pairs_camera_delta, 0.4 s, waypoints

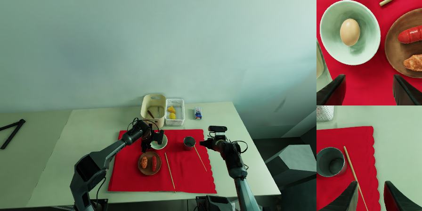R 294 199 751, 8 13 99, 99 5 -9, 31. L -54 214 835, 8 48 87, -22 86 -46, 57. Camera 920, -3 -66 -75

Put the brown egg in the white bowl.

R: position x=+0 y=+0 z=+0 rotation rx=+0.0 ry=+0.0 rz=+0.1 grip=+1 | L: position x=-3 y=+2 z=-4 rotation rx=-0.7 ry=+0.1 rz=+0.5 grip=+1
